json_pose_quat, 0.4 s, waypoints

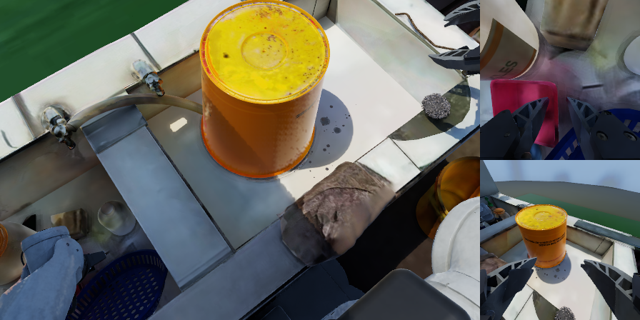R 262 -514 214, 72 38 -58, 48 -87 2, 79. L 426 274 -193, 15 17 -97, -15 -97 -19, 29. Camera 118 30 725, 32 -23 -92, -60 -80 0
{"right": {"position": [0.262, -0.514, 0.214], "rotation": [0.106, -0.858, -0.227, -0.448], "gripper": 0.079}, "left": {"position": [0.426, 0.274, -0.193], "rotation": [0.089, -0.990, 0.084, -0.069], "gripper": 0.029}}

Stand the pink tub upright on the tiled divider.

{"left": {"position": [0.426, 0.276, -0.192], "rotation": [0.093, -0.990, 0.081, -0.069], "gripper": 0.000}}
